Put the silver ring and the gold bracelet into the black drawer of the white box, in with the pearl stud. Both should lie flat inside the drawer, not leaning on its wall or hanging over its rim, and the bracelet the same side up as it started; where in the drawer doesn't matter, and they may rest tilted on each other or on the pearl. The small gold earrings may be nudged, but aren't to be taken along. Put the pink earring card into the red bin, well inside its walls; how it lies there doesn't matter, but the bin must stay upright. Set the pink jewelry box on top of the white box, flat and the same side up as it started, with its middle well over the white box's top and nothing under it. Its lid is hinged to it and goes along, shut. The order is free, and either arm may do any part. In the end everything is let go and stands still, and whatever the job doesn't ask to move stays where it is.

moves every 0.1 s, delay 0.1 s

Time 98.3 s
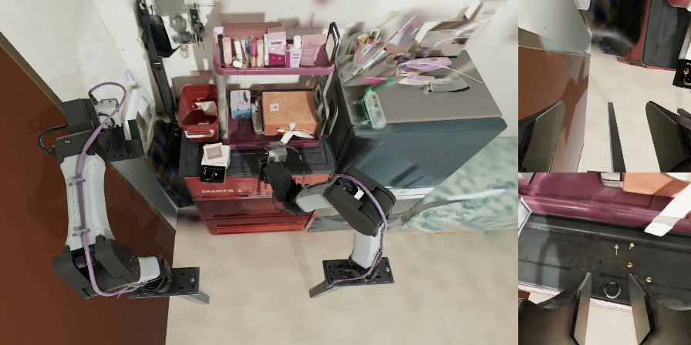C563 R511723377478533592598502522039 L406675359491577563599499515086

R503514496497500497500
R504517495497500497500
R504518495497500497500
R504517495497500497500
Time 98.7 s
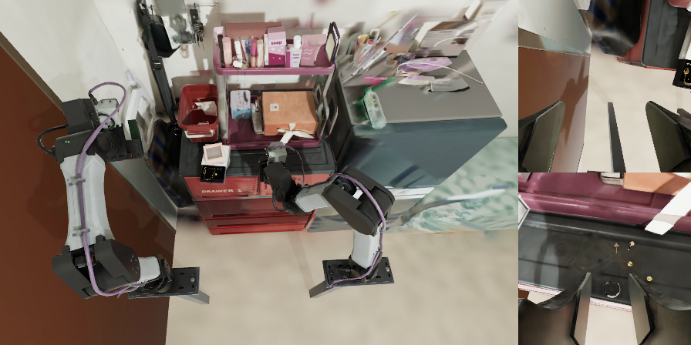C563 R512725377479534591598502522039 L406675359491577563599499515086

R504517495497500497500
R504517495497500497500
R504515495497500497500
R504517495496500496500
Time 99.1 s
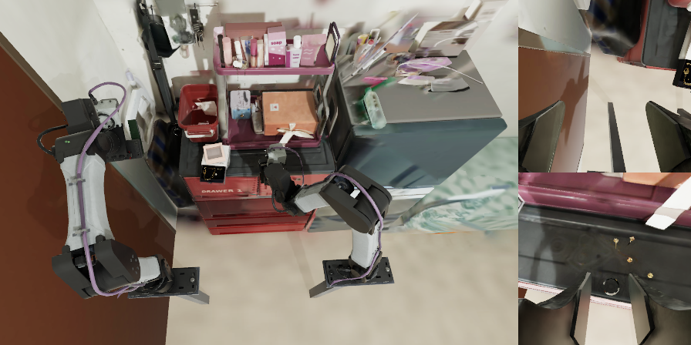C563 R512727376479536591598501522039 L406675359491577563599499515086

R504517495496500496500
R504517495496500496500
R505518495496500496500
R505518494496500496500
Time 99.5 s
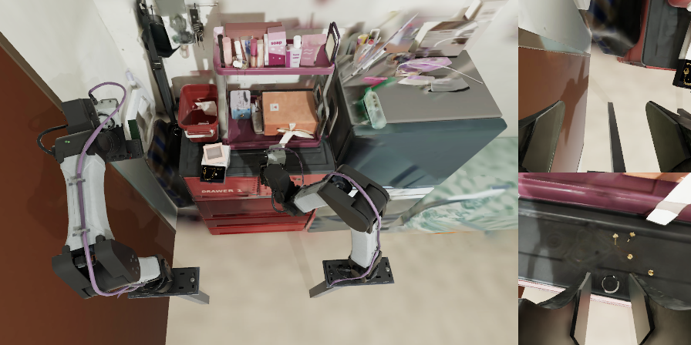C563 R512729376480537591598500522039 L406675359491577563599499515086

R505517495496500496500
R500500500500500500500
hold
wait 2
R500501500500500500469
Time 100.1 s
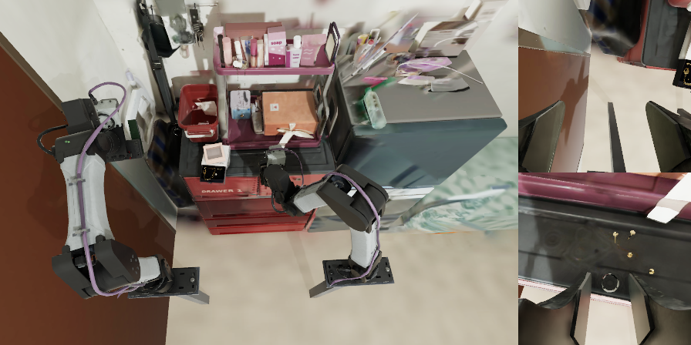C563 R512729376480538590598499522039 L406675359491577563599499515086

R500501500500500500469
R500501500500500500482
R500501500500500500491
R500501500500500500491
